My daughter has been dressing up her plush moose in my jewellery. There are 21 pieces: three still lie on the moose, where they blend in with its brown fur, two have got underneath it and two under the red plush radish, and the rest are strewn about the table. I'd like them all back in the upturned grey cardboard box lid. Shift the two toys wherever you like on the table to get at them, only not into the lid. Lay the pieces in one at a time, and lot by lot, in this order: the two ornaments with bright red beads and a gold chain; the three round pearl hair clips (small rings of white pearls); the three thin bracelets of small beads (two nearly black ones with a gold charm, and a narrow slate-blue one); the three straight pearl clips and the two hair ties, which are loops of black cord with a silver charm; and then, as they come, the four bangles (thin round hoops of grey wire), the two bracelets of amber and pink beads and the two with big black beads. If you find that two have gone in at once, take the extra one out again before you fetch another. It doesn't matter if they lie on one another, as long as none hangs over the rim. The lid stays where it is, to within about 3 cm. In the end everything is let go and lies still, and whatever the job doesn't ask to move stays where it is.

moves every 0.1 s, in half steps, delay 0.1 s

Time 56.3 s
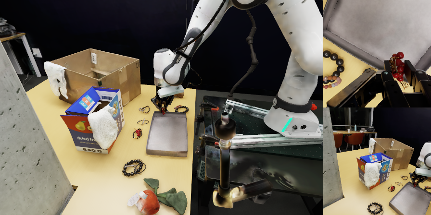C535 R501657467502600498410501457027e574506441

R506518467503508503490
R507524472505506504490
R508520481505506504490
R508524491505506504490
R507524498503504503490
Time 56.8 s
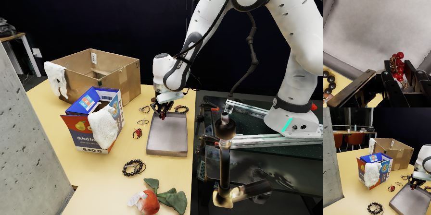C535 R500660459501600499409501459027e572508438

R507524503503504503490
R505520507
R502520507503504503490
R498518506503504503490
R497516507505504504490
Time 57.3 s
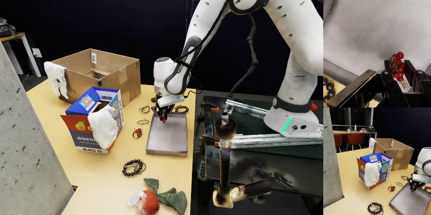C535 R501664458502600499409501459027e571510438

R495516506503504505490
R495516506503504505490
R496510505503504503522
R496506505503504503522
R495502506503504503522
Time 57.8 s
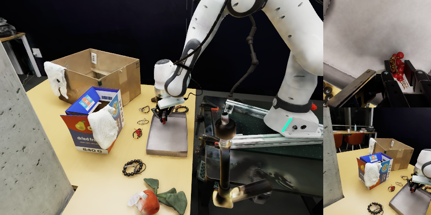C535 R501667458502600499409501459030e570512438

R496500505503504503514
R498500506503504503505
R499502504
R499502504
hold
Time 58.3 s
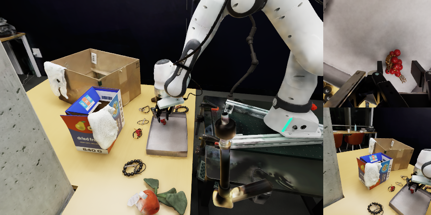C535 R501667459501600499408501460048e569512438

hold
hold
hold
R503498500
R504498498
R504498498
R504498498
R503498500
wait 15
